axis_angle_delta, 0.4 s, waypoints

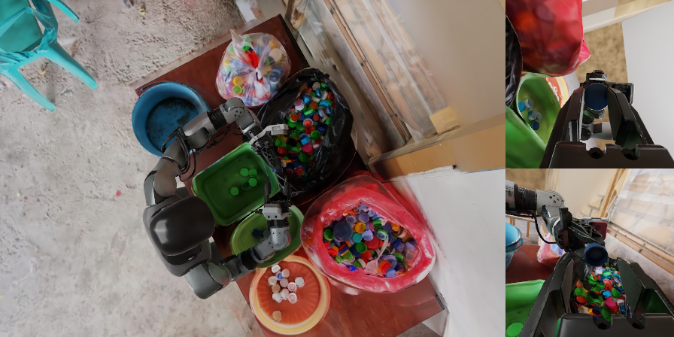R 304 1 236, 43 90 8, 85 -44 29, 46. L 324 33 238, 8 -99 9, -29 7 95, 24. Camera 214 -11 1454, 4 6 -100, 88 -48 0

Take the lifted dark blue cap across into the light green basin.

right position: 1.5 2.2 -0.3; rotation: -0.39 0.78 -0.50 1.0; gripper: 0.2
left position: 0.0 0.0 0.0; gripper: 0.0
